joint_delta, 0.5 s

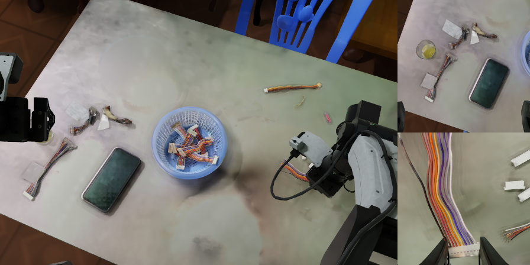R joints -19 91 60 -59 -5 -66, 256 -301 77, 2 8 -100, 74 -67 -4, 27. L joints 13 76 98 -85 7 12, 268 273 318, 46 -1 -89, 0 -100 2, 98. Camera 0 -42 872, 42 2 -91, 4 -100 0

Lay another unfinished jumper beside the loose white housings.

R450544443586488423493
